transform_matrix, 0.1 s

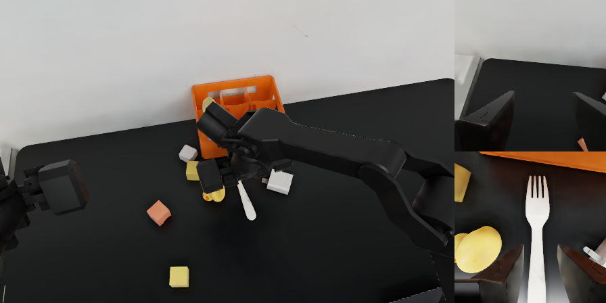R 390 -35 65, 23 1 -97, 6 -100 1, 26. L 351 301 307, 79 0 -61, 1 -100 1, 45. Camera 81 79 740, 48 -13 -87, -26 -97 0
right matrix: 0.971 0.058 0.233 0.390 0.059 -0.998 0.006 -0.035 0.233 0.008 -0.973 0.065; gripper: 0.026
left matrix: 0.613 0.013 0.790 0.351 0.019 -1.000 0.002 0.301 0.790 0.014 -0.613 0.307; gripper: 0.045

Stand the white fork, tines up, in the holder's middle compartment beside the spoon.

right matrix: 0.966 0.060 0.251 0.390 0.058 -0.998 0.013 -0.035 0.252 0.002 -0.968 0.055
left matrix: 0.614 0.014 0.789 0.351 0.019 -1.000 0.002 0.301 0.789 0.014 -0.614 0.307
